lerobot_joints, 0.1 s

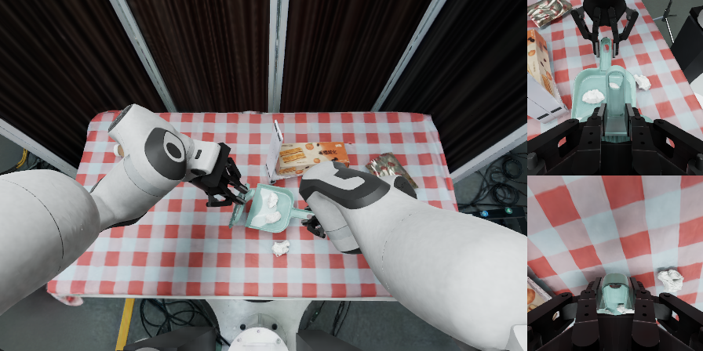R joints 5 5 3 -153 64 154 8, 412 -161 77, 11 41 -90, -97 25 0, 31. L joints -17 3 3 -137 -52 126 82, 434 24 178, -16 -61 -77, -97 24 1, 20. Camera 188 -44 886, 39 1 -92, 3 -100 0
{"right_j1.pos": 5.2, "right_j2.pos": 5.0, "right_j3.pos": 2.9, "right_j4.pos": -152.7, "right_j5.pos": 63.9, "right_j6.pos": 154.3, "right_j7.pos": 8.2, "right_grip.pos": 36, "left_j1.pos": -16.5, "left_j2.pos": 3.5, "left_j3.pos": 3.0, "left_j4.pos": -137.4, "left_j5.pos": -51.9, "left_j6.pos": 126.2, "left_j7.pos": 82.4, "left_grip.pos": 24}

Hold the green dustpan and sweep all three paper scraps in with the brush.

{"right_j1.pos": 1.8, "right_j2.pos": 0.4, "right_j3.pos": -0.6, "right_j4.pos": -156.5, "right_j5.pos": 56.1, "right_j6.pos": 149.8, "right_j7.pos": 5.1, "right_grip.pos": 0, "left_j1.pos": -17.8, "left_j2.pos": -1.2, "left_j3.pos": 1.7, "left_j4.pos": -143.5, "left_j5.pos": -58.1, "left_j6.pos": 130.6, "left_j7.pos": 82.4, "left_grip.pos": 0}
